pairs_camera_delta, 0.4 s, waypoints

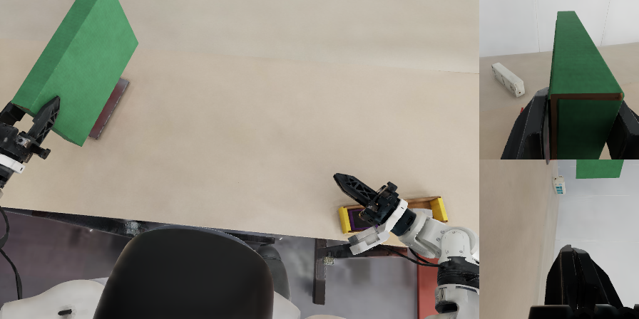R 178 34 600, -77 -58 28, -7 -35 -93, 0. L -287 -89 494, 36 -86 35, 93 35 -10, 35. Camera 684, 0 -29 -96

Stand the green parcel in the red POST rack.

R: position x=+0 y=+0 z=+0 rotation rx=-0.1 ry=+0.0 rz=+0.0 | L: position x=-41 y=-16 z=+15 rotation rx=-2.0 ry=-0.3 rz=-0.4 grip=-14
